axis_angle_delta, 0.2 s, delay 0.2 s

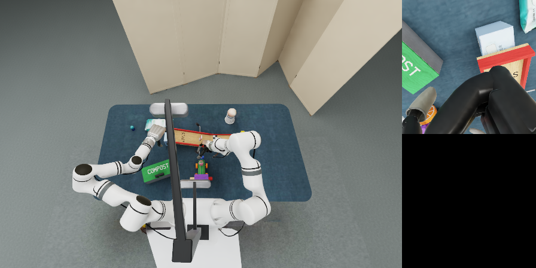R 337 0 151, -38 79 -48, 78 -1 -62, 64, tips -21 86 130, -32 144 146, -32 80 87, -42 81 67, -56 83 55. L 425 214 214, -2 -21 -98, 95 -32 5, 90, tips -1 75 138, 9 158 144, 18 80 84, 35 78 77, 50 82 63. Camera -43 -29 1260, 43 1 -90, -2 -100 -2

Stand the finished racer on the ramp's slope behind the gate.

right position: -3.0 -1.2 2.4; rotation: 0.17 -0.45 0.88 31.1; gripper: 7.9; thumb: -0.1 -0.2 0.2; index: 0.1 0.3 0.0; middle: 0.0 0.0 0.0
left position: 0.0 0.0 0.0; gripper: 9.6; thumb: 0.0 0.0 0.0; index: 0.0 0.0 0.0
